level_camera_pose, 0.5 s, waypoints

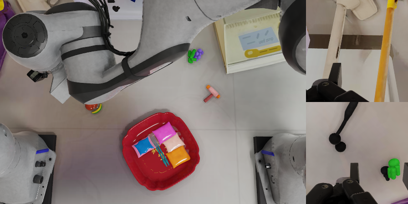R -273 732 264, -21 95 21, -68 2 -74, 52. L -447 444 367, 1 86 51, -100 2 -1, 89. Camera 860, -1 98 21, 100 1 0
R432683316479595521432502426052 L388611342501586551400502499089

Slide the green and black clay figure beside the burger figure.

R409692323472593523439501421052
